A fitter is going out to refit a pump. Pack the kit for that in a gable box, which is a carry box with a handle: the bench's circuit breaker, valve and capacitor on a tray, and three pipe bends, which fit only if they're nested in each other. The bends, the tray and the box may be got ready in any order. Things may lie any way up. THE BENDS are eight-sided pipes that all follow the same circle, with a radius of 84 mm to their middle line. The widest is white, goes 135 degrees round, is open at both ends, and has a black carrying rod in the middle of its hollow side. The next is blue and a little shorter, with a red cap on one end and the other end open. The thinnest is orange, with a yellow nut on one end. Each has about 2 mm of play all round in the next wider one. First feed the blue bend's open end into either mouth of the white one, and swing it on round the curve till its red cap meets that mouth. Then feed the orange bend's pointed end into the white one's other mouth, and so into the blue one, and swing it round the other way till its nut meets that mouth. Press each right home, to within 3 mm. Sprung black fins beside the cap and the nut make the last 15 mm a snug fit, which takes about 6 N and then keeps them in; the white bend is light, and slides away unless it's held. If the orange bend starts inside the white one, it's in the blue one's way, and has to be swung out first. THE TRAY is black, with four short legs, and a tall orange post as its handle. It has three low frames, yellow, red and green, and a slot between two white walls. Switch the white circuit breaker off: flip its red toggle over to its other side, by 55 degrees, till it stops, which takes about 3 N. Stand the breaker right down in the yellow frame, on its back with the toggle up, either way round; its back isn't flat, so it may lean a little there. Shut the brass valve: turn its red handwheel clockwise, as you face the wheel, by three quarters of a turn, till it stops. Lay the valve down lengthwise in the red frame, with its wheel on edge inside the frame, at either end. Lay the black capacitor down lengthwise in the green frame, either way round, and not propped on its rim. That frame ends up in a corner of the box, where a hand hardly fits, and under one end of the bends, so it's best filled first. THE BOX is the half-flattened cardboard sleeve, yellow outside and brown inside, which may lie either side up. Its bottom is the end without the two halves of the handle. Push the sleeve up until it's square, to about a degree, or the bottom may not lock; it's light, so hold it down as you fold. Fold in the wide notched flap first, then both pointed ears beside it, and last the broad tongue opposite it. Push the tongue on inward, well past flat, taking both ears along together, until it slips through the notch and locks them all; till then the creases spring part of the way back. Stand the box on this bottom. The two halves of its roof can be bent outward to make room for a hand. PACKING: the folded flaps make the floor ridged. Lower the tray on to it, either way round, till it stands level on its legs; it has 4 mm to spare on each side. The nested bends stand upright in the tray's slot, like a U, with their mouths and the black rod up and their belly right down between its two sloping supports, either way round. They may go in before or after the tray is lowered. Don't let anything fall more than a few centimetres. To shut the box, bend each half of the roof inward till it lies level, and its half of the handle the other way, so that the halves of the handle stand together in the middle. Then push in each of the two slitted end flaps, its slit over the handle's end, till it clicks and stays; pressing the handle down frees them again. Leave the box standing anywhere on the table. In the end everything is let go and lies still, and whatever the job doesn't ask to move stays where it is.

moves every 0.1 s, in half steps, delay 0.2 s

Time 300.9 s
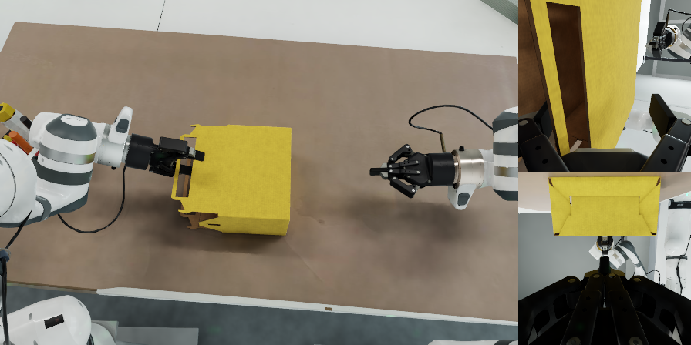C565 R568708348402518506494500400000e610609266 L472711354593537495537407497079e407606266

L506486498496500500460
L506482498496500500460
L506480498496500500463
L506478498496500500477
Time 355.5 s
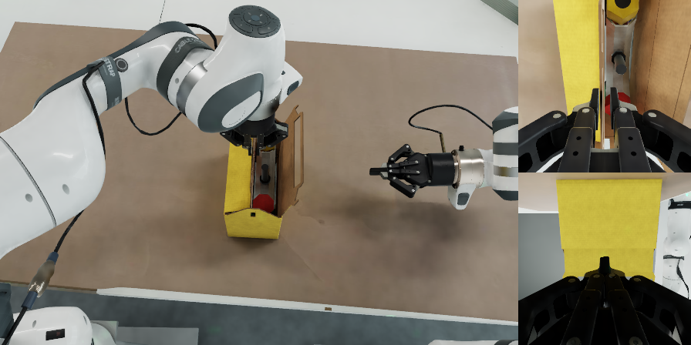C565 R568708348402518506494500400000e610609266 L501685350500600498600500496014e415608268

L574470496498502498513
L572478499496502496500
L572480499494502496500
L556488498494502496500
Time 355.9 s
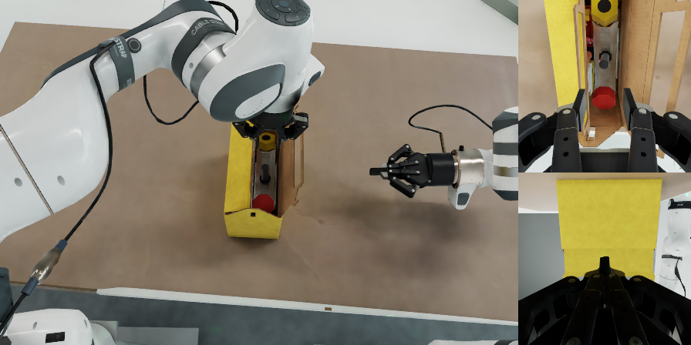C565 R568708348402518506494500400000e610609266 L509677350499600502600501496039e415609275

L550488498496502498500
L542486497
L540482495
L536482493
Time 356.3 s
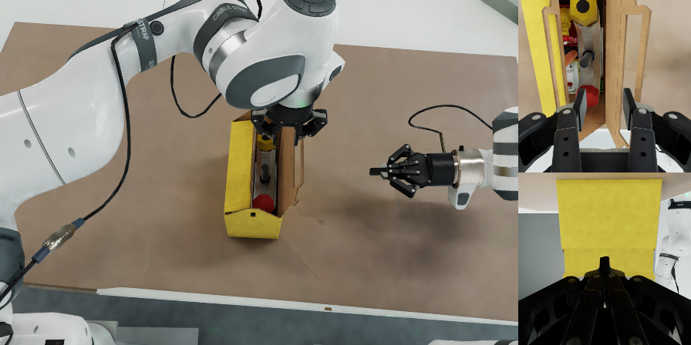C565 R568708348402518506494500400000e610609266 L517676350500600500600500496039e417613285

L530484496
L526486496
L524486498
L522486498
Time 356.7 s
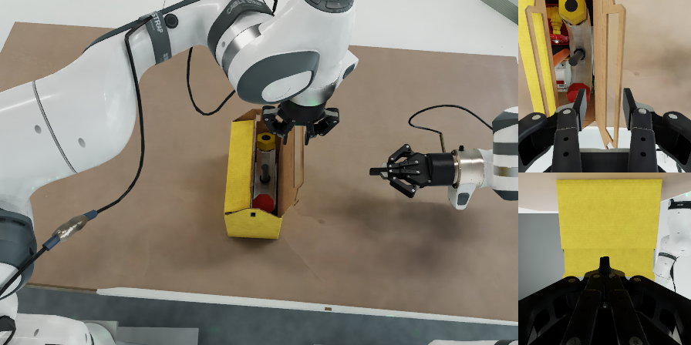C565 R568708348402518506494500400000e610609266 L522674349500600499600500496039e419616290

L522486496
L518488497
L512490497
L508490497
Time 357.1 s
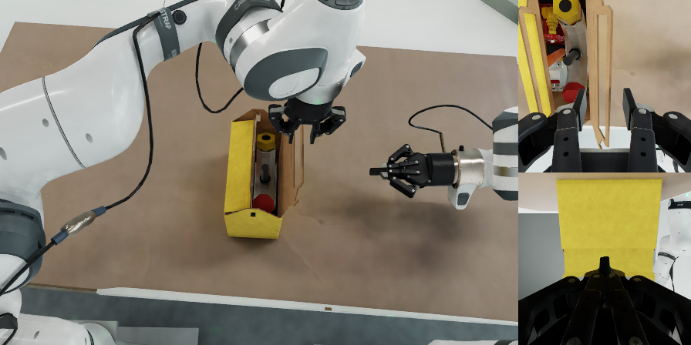C565 R568708348402518506494500400000e610609266 L524673350500600499600500497039e421617292

L504492498
L504490496
L504490496
L504490496
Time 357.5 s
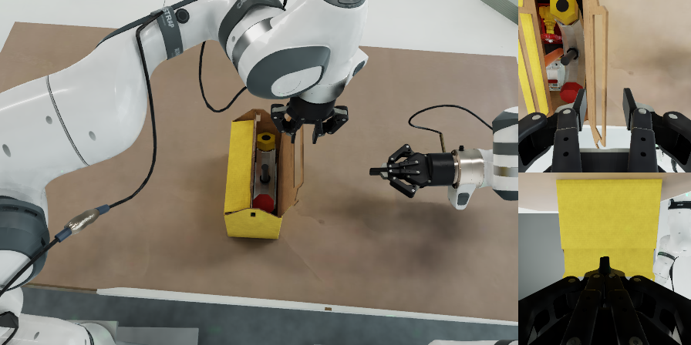C565 R568708348402518506494500400000e610609266 L525673350500600499600500497039e421618293

L504490496
L504492496
L504492496
L502492496
L500494498
L500494498
L500494498
L500494498
L500494498
L500494498
L498494500
L496496500
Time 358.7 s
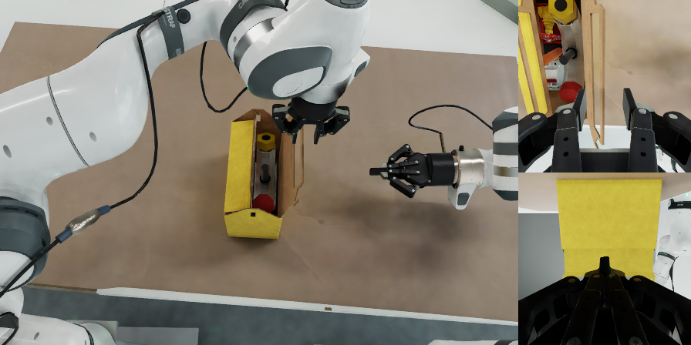C565 R568708348402518506494500400000e610609266 L526673349500600499600500496039e422618293

L496496500
L496498500
L496498500
L496498500
L496498500
L496498500
L496518500
L494538498
L494558496
L496572496500504498500
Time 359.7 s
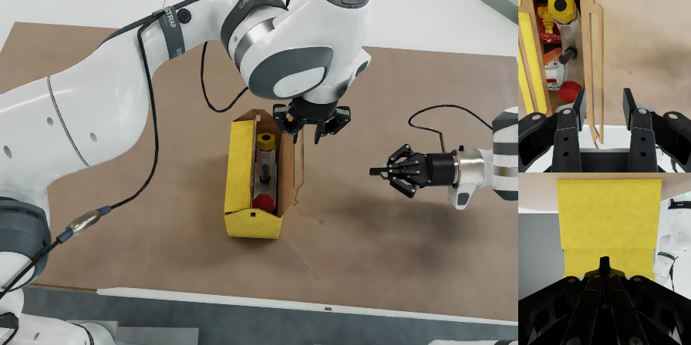C565 R568708348402518506494500400000e610609266 L526673349500600499600500496039e422618293

L494556496
L492536499
L492516499502502498461
L494504496502500498461
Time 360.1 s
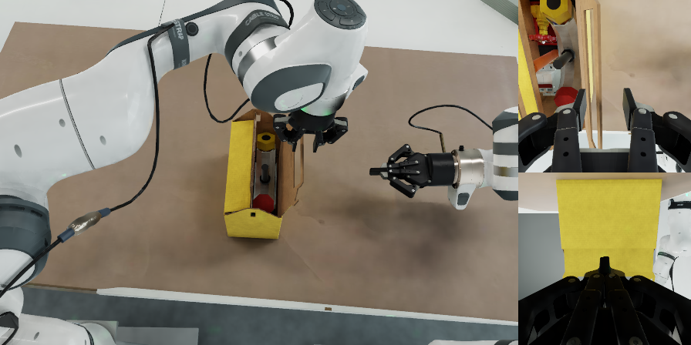C565 R568708348402518506494500400000e610609266 L526681349499600499600501495039e422618293

L494502496502500498461
L494502496502500498476
L494502496502500498491
L494502496502500498493
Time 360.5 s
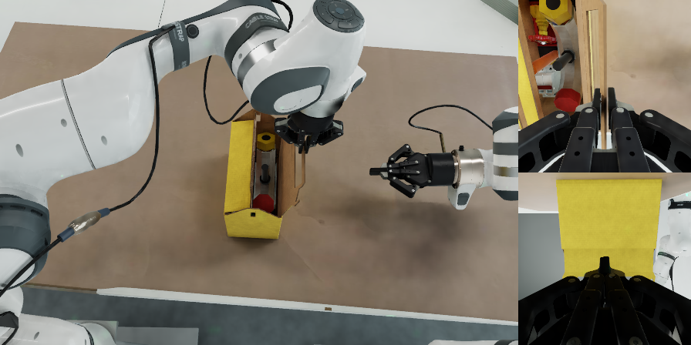C565 R568708348402518506494500400000e610609266 L526682349499600499600501495008e421618293

L494502496502500498493
L494502496500500498493
L496502496
L498504496
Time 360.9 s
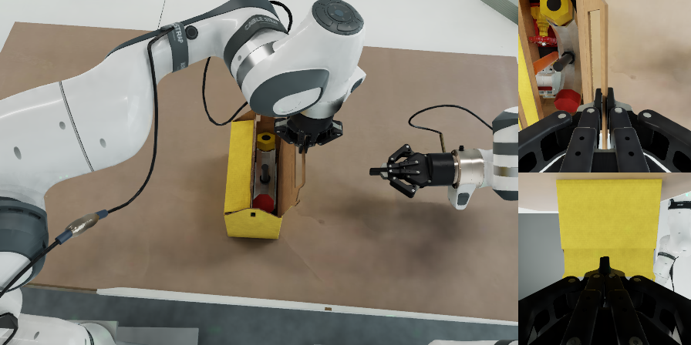C565 R568708348402518506494500400000e610609266 L526682349499600500600501495007e421618293

L500504496
L500504496
L482498497
L466490497
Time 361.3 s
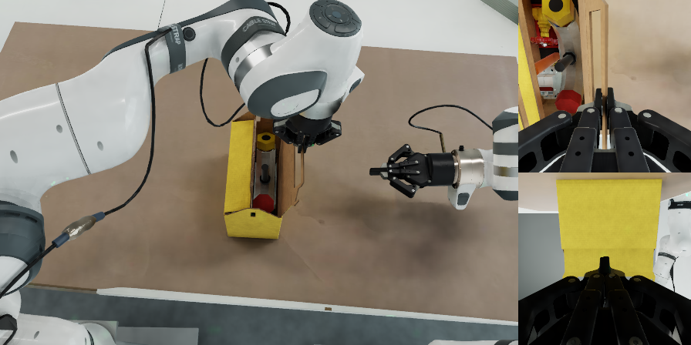C565 R568708348402518506494500400000e610609266 L525682349500600501600500495007e420617291

L450498498
L440506499
L438516499
L434524499
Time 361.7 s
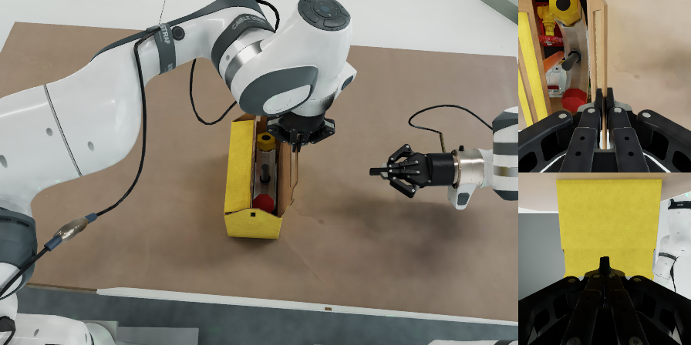C565 R568708348402518506494500400000e610609266 L521681349501600499600499495006e418615288

L432530499
L432532499
L438538499
L448540500
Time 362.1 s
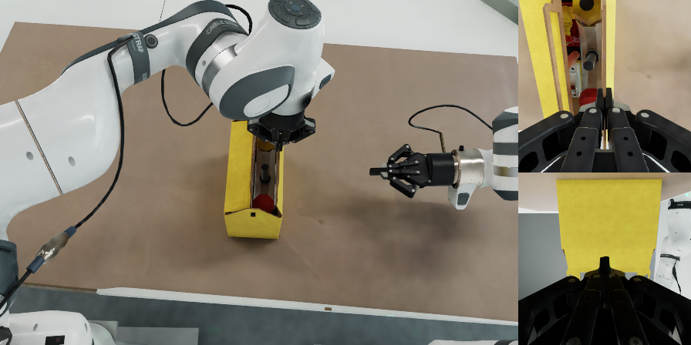C565 R568708348402518506494500400000e610609266 L512682350500600499600500495004e415611280

L468526498
L484510497
L494496496500502498514
L498488496500502498510
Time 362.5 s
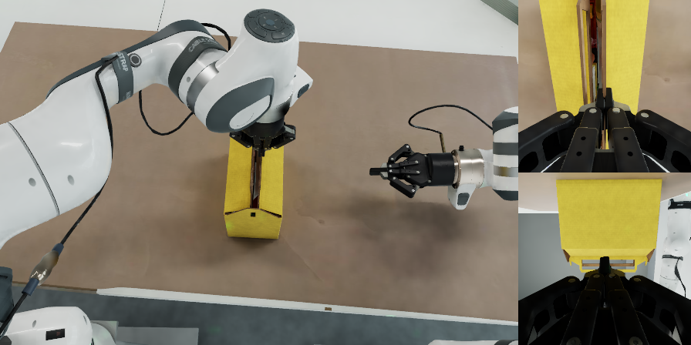C565 R568708348402518506494500400000e610609266 L504688350500600499600500495004e414609272

L500486496500502498510
L504486494
L507486491
L511488489
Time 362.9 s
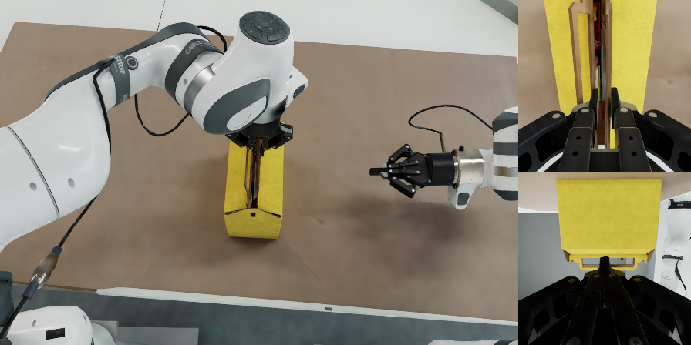C565 R568708348402518506494500400000e610609266 L503689351499600500600501496014e415608271

L509488491
L507490491
L507492491
L508492493
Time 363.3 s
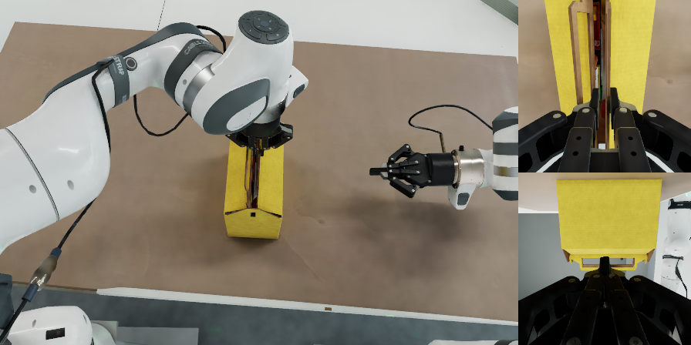C565 R568708348402518506494500400000e610609266 L503688351500600500600500495014e415608270

L508492493
L508474493
L508456493
L505440492
L501428492
L493428490498502500540
L489432491498502500540
L491450491496502500540
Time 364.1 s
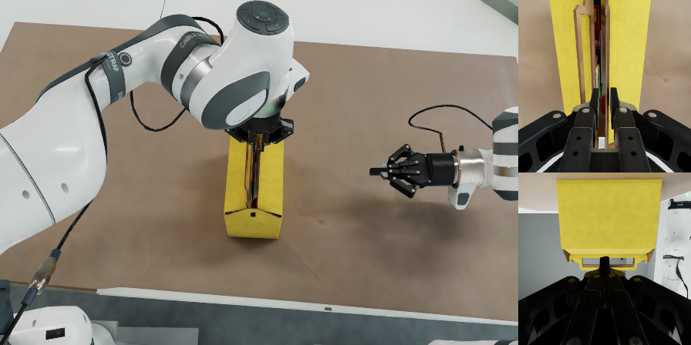C565 R568708348402518506494500400000e610609266 L503683351500600501600500495014e415608269

L497466490496502498540
L501478490496502498536
L503484492494502498524
L503486492494502498512
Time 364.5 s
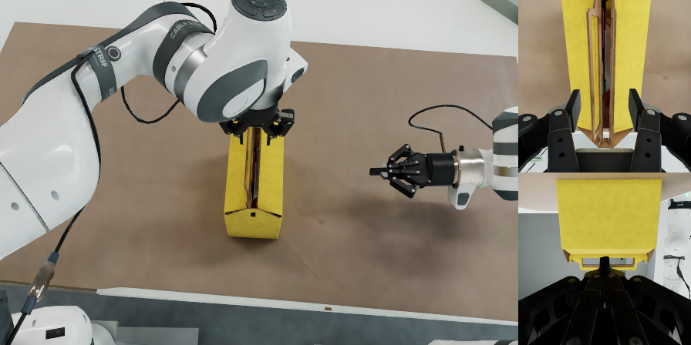C565 R568708348402518506494500400000e610609266 L501677351500600502600500495056e415608266

L503486492
L503486492
L505486490
L505486490
L505486490
L505486490
L505486490
L506488494
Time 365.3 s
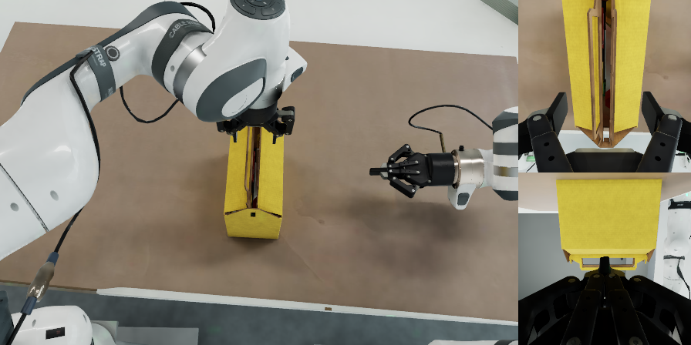C565 R568708348402518506494500400000e610609266 L501677351500600501600500495074e415608266

L504490496
L504496498
hold
hold
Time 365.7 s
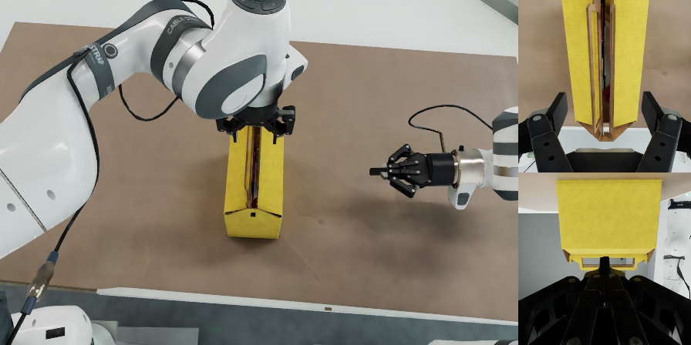C565 R568708348402518506494500400000e610609266 L501675350500600500600500495074e415608266

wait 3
L504500502
L504500502
L504502500
L504502500
L504502500
L504502500
L504502500
L504502500
L504502500
L504502500
L498516502
L492530503
L490546503
L490560503
L494566504
L498568502
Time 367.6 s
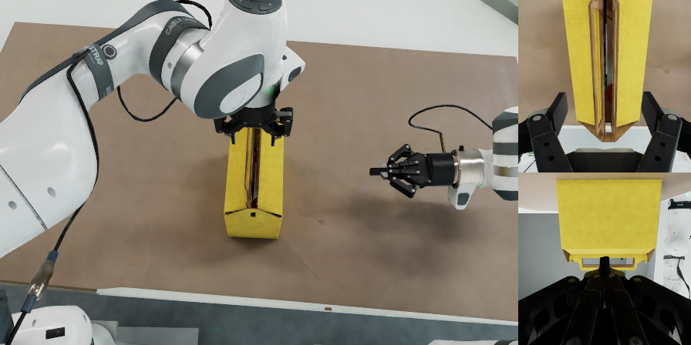C565 R568708348402518506494500400000e610609266 L500678350500600498600500494074e415608266

L502560502504498500460
L504550502504498500460
L508542503504498500460
L510540505504498500467
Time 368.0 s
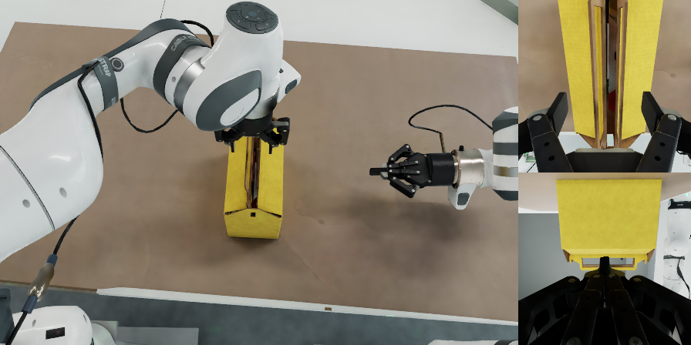C565 R568708348402518506494500400000e610609266 L499685350500600498600500494074e415608266

L512540505504498500482
L512542505504498502493
L509546507504496502491
L507546508506496502491
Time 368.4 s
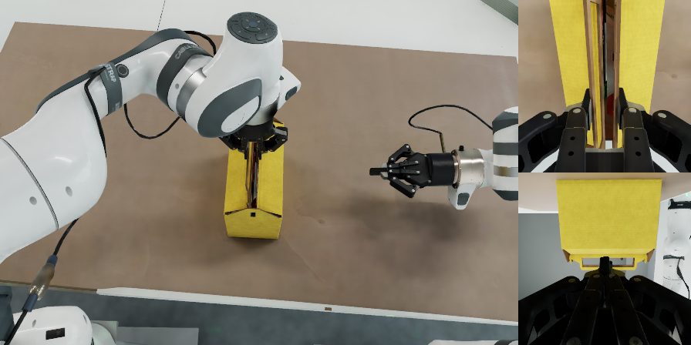C565 R568708348402518506494500400000e610609266 L500690349501600497600499493026e415608267

L503538510508496503491
L501536510508496503500
L501532510508496505500
L501528510508496505500
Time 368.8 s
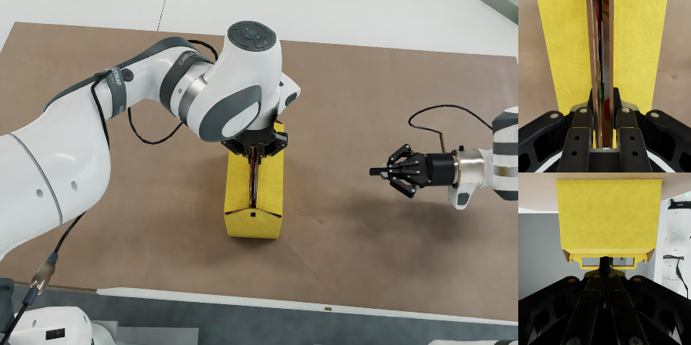C565 R568708348402518506494500400000e610609266 L501695349502600495600497493017e415608269

L501528510508496505500
L501528510508496503500
L501530512508496503500
L501530510508498503500
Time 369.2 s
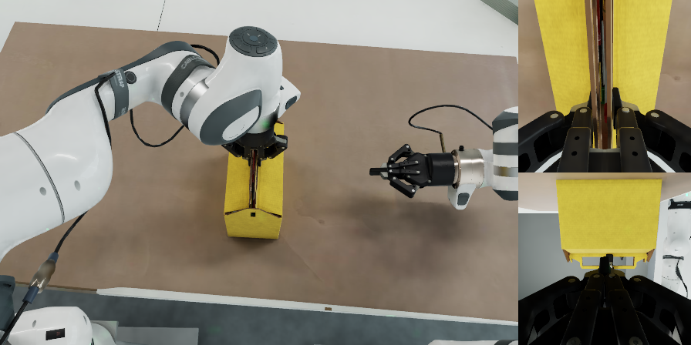C565 R568708348402518506494500400000e610609266 L501697349502600496600498494017e415608270

L501526510508498503500
L501524510508498503500
L501522510508498505500
L501520510508498505500
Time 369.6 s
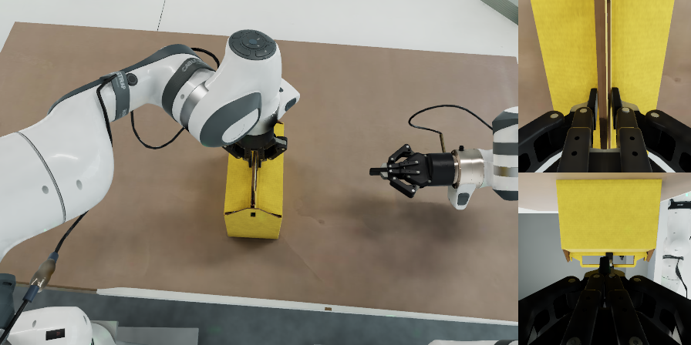C565 R568708348402518506494500400000e610609266 L501698349502600496600498494017e414608270

L501520510508496503500
L501518510506496504500
L501518510506496504500
L501518508506496504500
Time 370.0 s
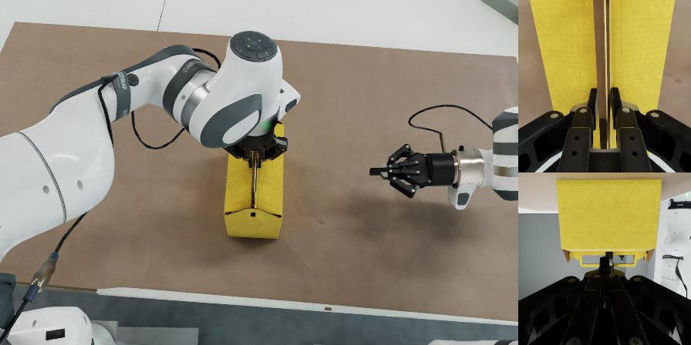C565 R568708348402518506494500400000e610609266 L501699349502600496600498493017e414608270

L501518510506496504500
L501518510506496504500
L501518510506496504500
L501518510506496504500
L501518510506496504500
L501516508506498504500
L500510504
L498506502
hold
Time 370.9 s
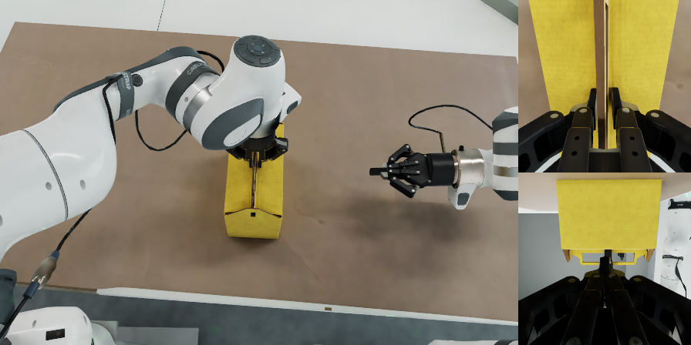C565 R568708348402518506494500400000e610609266 L502700350500600498600500495017e414608272

hold
hold
hold
hold
hold
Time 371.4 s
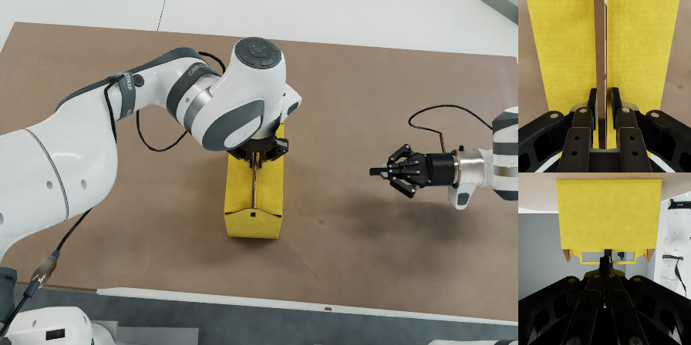C565 R568708348402518506494500400000e610609266 L502701350500600499600500495017e414608272

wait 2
L496498502
L496498502
hold
L496498500500500500491
L496498500500500500491
L498498500500500500492
hold
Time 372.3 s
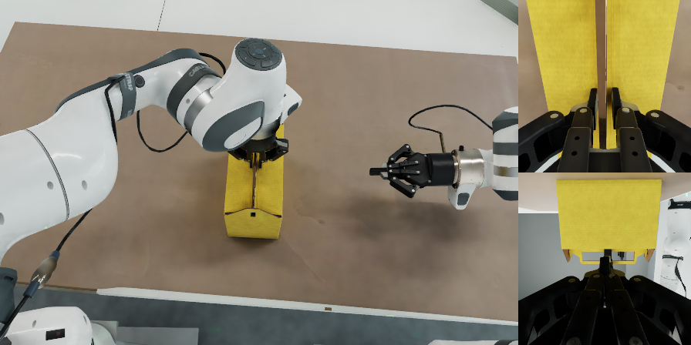C565 R568708348402518506494500400000e610609266 L502701350500600499600500495013e414608272

hold
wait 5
L498496500500500500513
L498496500500500500513
L498496500500500500513
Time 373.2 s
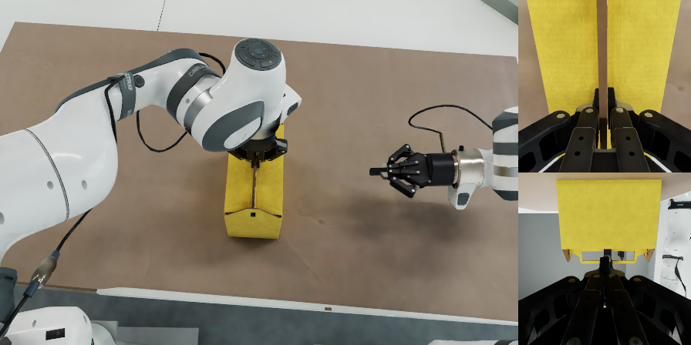C565 R568708348402518506494500400000e610609266 L502701350500600499600500495009e414608272

hold
hold
hold
hold
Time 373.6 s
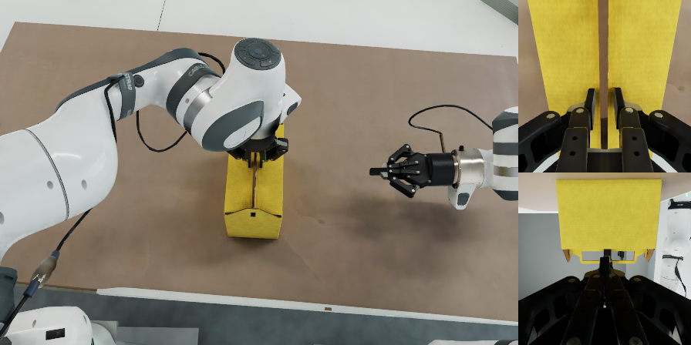C565 R568708348402518506494500400000e610609266 L501701350500600499600500495022e414608272

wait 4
L500466498
L500436498
L498410494
L499394488
L497416458
L495444430
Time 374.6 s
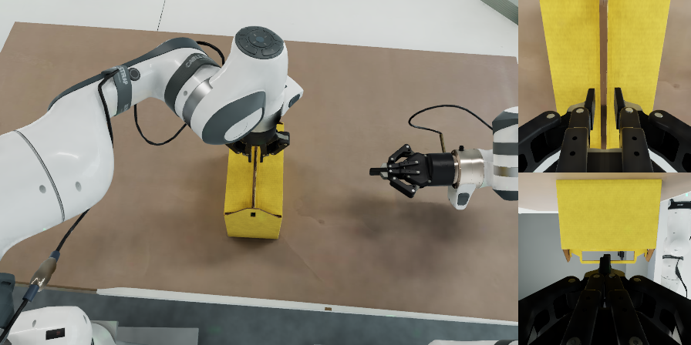C565 R568708348402518506494500400000e610609266 L502693350500600500600500496022e415608269

L490470423
L483488413502502500478
L479498407502500502478
L477502409502500502478
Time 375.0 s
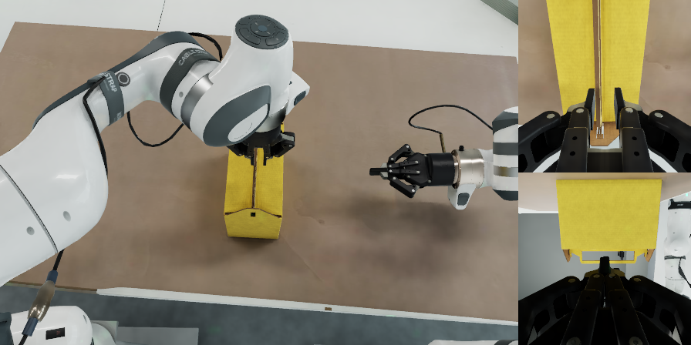C565 R568708348402518506494500400000e610609266 L503684342501600498600499495022e417607259

L477502407502500500493
L479500405
L479500409
L482512421
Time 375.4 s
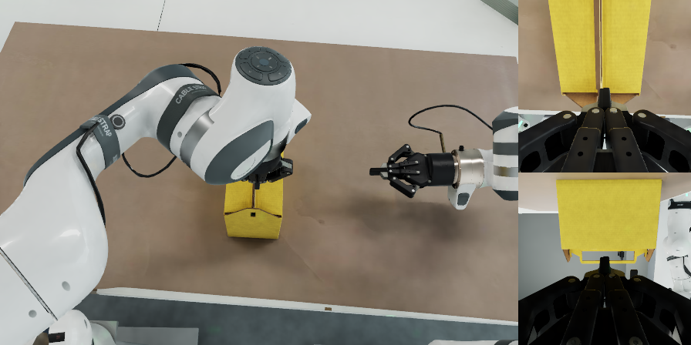C565 R568708348402518506494500400000e610609266 L502684328499600498600500496000e418608245

L483524437
L484530451
L487526467
L492526481
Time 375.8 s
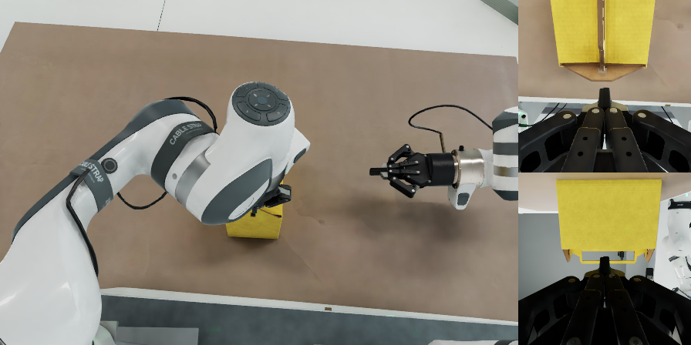C565 R568708348402518506494500400000e610609266 L501686317498600499600502496000e417610233

L497524490500502494500
L500524494500502494500
L502522494500504494500
L503522492500504494500
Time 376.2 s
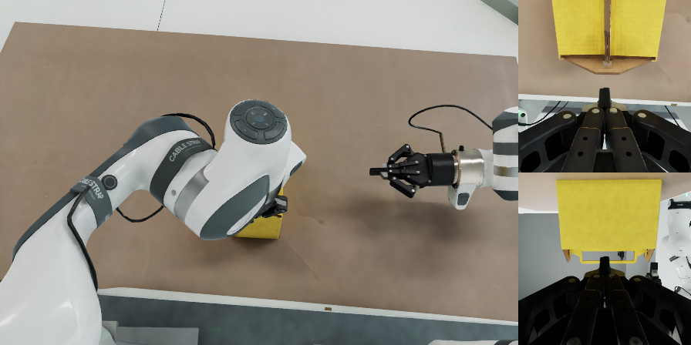C565 R568708348402518506494500400000e610609266 L499690314498600500600502496000e416611230

L505522492500504494500
L505522492e490498501
L505518492e490498501
L505512490
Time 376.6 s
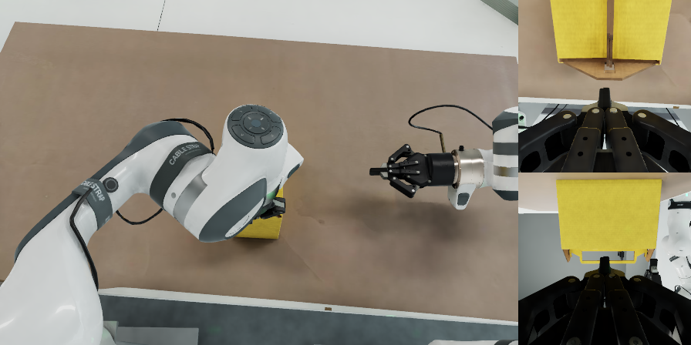C565 R568708348402518506494500400000e610609266 L499692315498600500600502496000e416611230

L505508492
L506504494
L506504494
L506504494
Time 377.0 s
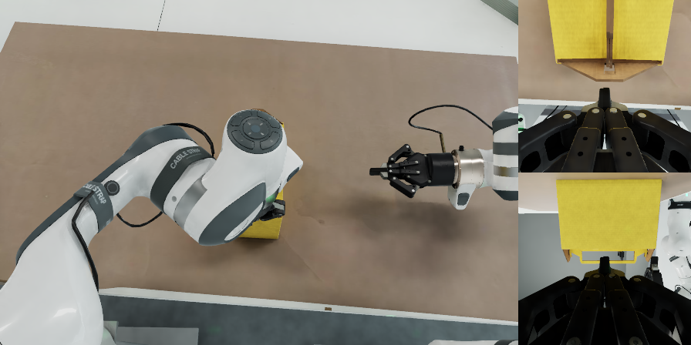C565 R568708348402518506494500400000e610609266 L499694314498600500600502496000e416611229

L506504494
L506504494
L506504494
L506502494
L504502494
L502500498
L502500498
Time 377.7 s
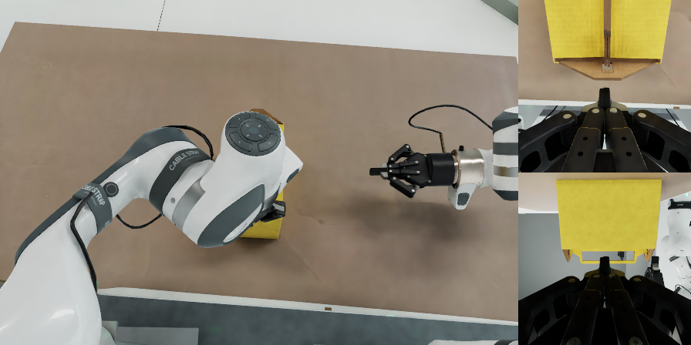C565 R568708348402518506494500400000e610609266 L499694314499600500600501495000e415611229

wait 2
L503500510
L504500520
L504502530
L505504538
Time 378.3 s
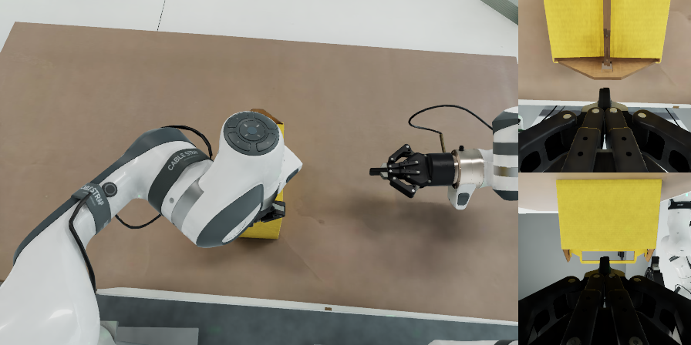C565 R568708348402518506494500400000e610609266 L499694314500600500600500495000e415611229

L505504544
L507504546
L510504547
L512502549
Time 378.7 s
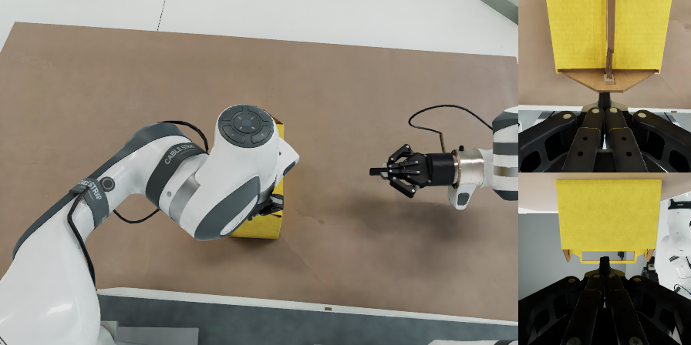C565 R568708348402518506494500400000e610609266 L499694318502600501600498496000e416611231

L512500553
L513502559
L512502547
L511502533
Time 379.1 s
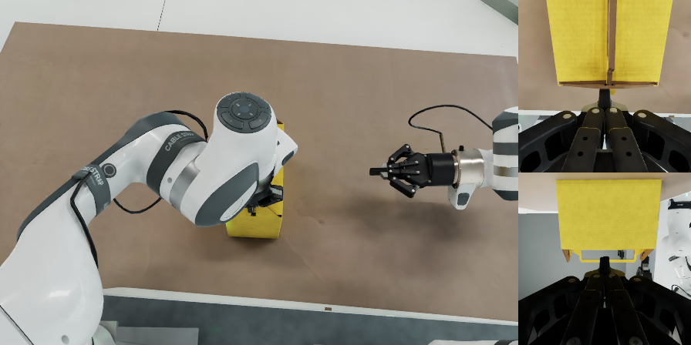C565 R568708348402518506494500400000e610609266 L499694322502600500600498496000e416610234

L510498523
L510498519
L507498517
L507498517
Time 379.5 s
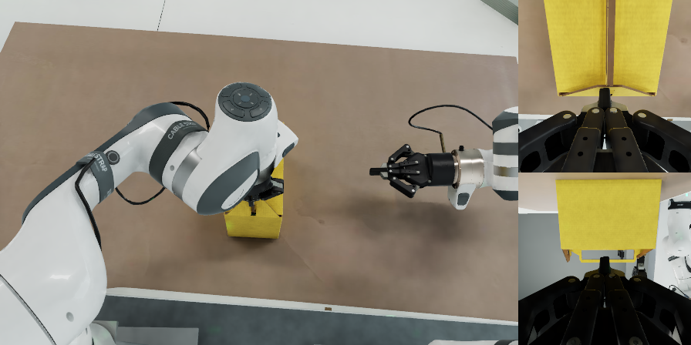C565 R568708348402518506494500400000e610609266 L499694325503600499600497496000e417609238

L505498518
L506498520
L504474502
L505448484
L504430502
L500420524
L497438560500498506500
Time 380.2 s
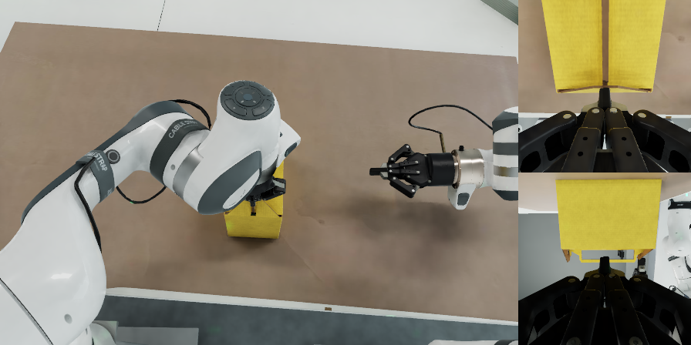C565 R568708348402518506494500400000e610609266 L501692324503600499600497495000e417609238

L493462587501498508500
L496484605498498506500
L504496582494500504500
L513500585492500503500
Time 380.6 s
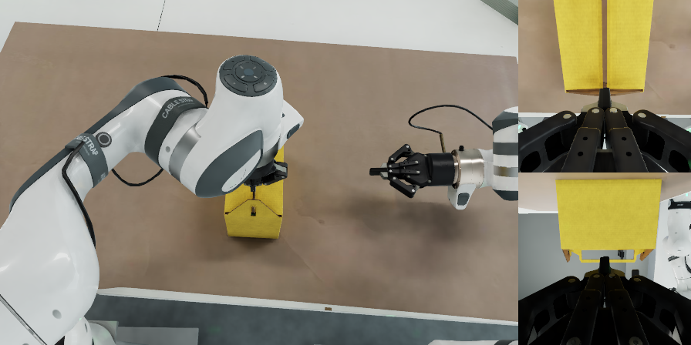C565 R568708348402518506494500400000e610609266 L500683330502600502600498495000e417609241

L515498593494500502500
L518496605
L519494585
L521494589496494498500
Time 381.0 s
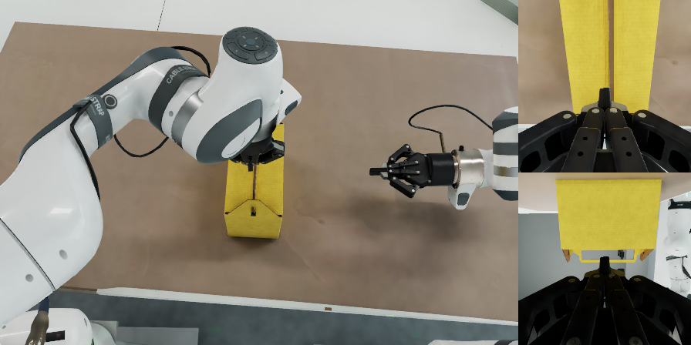C565 R568708348402518506494500400000e610609266 L499684341500600501600500493000e417607253

L517494597496494498500
L516492607498494500500
L515492585496494498500
L517494587494494498500
